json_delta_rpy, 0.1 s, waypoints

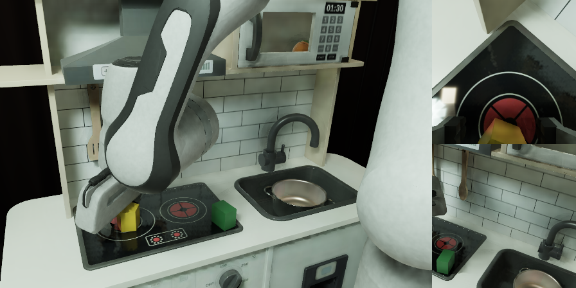R 369 254 22, 16 11 -98, 69 -72 3, 63. Camera -196 347 397, 83 -40 -39, -42 -91 4

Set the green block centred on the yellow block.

{"arm": {"position": {"x": -2.1, "y": -1.8, "z": 3.9}, "rotation": {"roll": 0.0, "pitch": -0.4, "yaw": 0.0}, "grip": 0.83}}
